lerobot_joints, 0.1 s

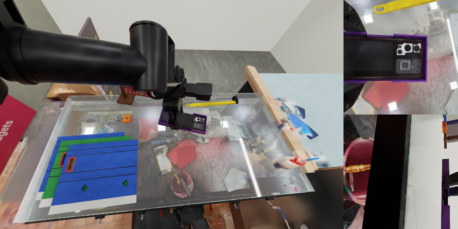R joints 11 -35 77 -92 -10 -28 -62, 185 -49 45, 92 19 -34, 21 -98 0, 93. L joints 87 163 75 -96 45 50 -42, 412 -56 176, -7 -25 -97, -96 28 0, 84. Camera 164 26 656, 50 -10 -86, -8 -99 7
{"right_j1.pos": 11.0, "right_j2.pos": -35.3, "right_j3.pos": 77.2, "right_j4.pos": -91.9, "right_j5.pos": -9.5, "right_j6.pos": -28.2, "right_j7.pos": -62.0, "right_grip.pos": 90, "left_j1.pos": 86.9, "left_j2.pos": 162.8, "left_j3.pos": 75.2, "left_j4.pos": -96.4, "left_j5.pos": 44.5, "left_j6.pos": 50.5, "left_j7.pos": -41.5, "left_grip.pos": 82}

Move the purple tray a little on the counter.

{"right_j1.pos": 11.9, "right_j2.pos": -35.8, "right_j3.pos": 77.6, "right_j4.pos": -92.0, "right_j5.pos": -8.3, "right_j6.pos": -28.5, "right_j7.pos": -62.9, "right_grip.pos": 90, "left_j1.pos": 86.5, "left_j2.pos": 162.6, "left_j3.pos": 76.4, "left_j4.pos": -97.8, "left_j5.pos": 46.1, "left_j6.pos": 53.4, "left_j7.pos": -40.4, "left_grip.pos": 71}
